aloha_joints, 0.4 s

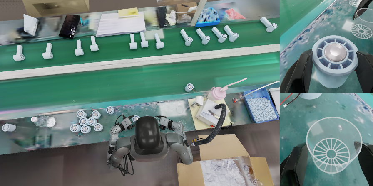R joints 22 -24 -2 -44 -3 16 65, 137 -77 53, 34 79 -51, 92 -39 0, 56. L joints 23 28 10 -52 -13 26 -58, 154 68 89, 43 -83 -35, -89 -46 2, 47. Camera 25 45 1111, 30 -2 -95, -8 -100 0
[0.408, 0.488, 0.183, -0.913, -0.236, 0.457, -1.005, 0.57, 0.389, -0.417, -0.042, -0.776, -0.045, 0.287, 1.127, 0.68]

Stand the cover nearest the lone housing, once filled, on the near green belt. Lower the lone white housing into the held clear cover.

[0.408, 0.490, 0.188, -0.918, -0.241, 0.458, -1.005, 0.42, 0.391, -0.421, -0.048, -0.778, -0.033, 0.287, 1.131, 0.52]
